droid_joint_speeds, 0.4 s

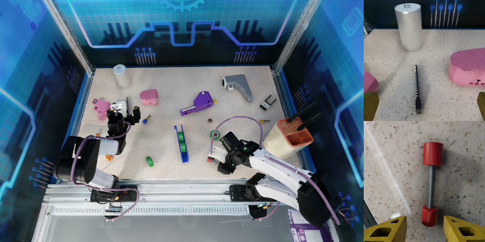R joints 37 58 25 -43 -9 -28, 124 -179 28, 9 27 -96, 92 -40 -3, 33. L joints -8 86 20 49 -11 -4, 383 281 114, 95 6 -30, 6 -100 0, 93. Camera -164 -8 951, 49 1 -87, 0 -100 -2

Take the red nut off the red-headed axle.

[0.01, 0.03, -0.01, 0.04, 0.01, 0.02, 0.65, 0.00, 0.00, 0.00, 0.00, 0.00, 0.00, 0.00]
